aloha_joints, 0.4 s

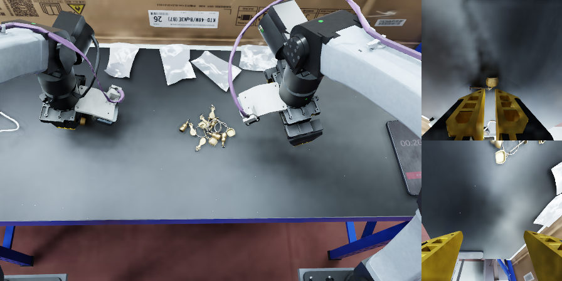R joints 24 104 77 -60 8 -81, 321 -194 91, 9 -11 -99, 97 25 6, 92. L joints -16 115 74 -49 -7 78, 344 236 13, 1 13 -99, -100 6 -1, 12. Camera 0 3 704, 39 -7 -92, -2 -100 7
[-0.277, 2.014, 1.285, -0.861, -0.130, 1.360, 0.12, 0.416, 1.823, 1.345, -1.053, 0.136, -1.413, 0.99]

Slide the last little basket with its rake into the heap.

[-0.396, 2.063, 1.377, -0.927, -0.136, 1.269, 0.11, 0.285, 1.707, 1.269, -1.116, 0.135, -1.484, 1.00]
